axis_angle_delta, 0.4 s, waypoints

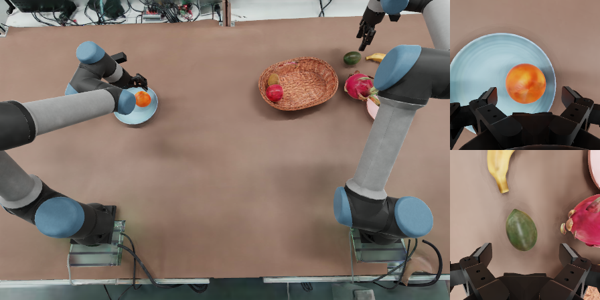R 749 -554 120, -21 3 -98, -97 15 21, 85. L 529 405 101, 12 -18 -98, 18 -96 20, 85. Camera -101 4 1053, 36 3 -93, 0 -100 -3

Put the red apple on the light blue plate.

right position: 0.0 0.0 0.0; rotation: -0.50 -0.65 -0.58 0.3; gripper: 8.5
left position: 0.1 0.1 0.6; rotation: 0.10 -0.62 0.77 0.4; gripper: 8.5
